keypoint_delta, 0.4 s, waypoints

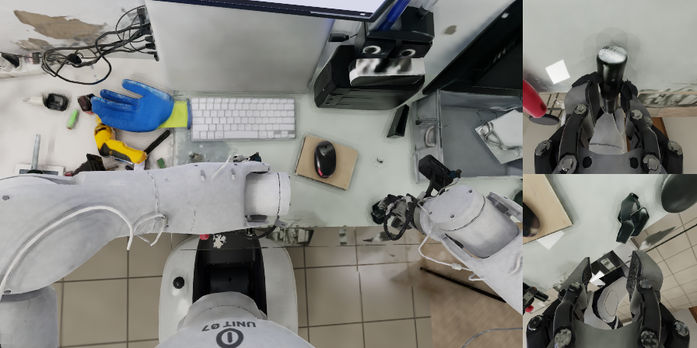R 383 639 -16, 5 100 7, 80 0 -60, 45. L 58 734 -25, 2 99 -16, 100 -2 1, 22. Camera 757, 12 99 10, 99 -12 0

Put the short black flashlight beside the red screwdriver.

R500500500497500503504500498 L501505499474501501518499501
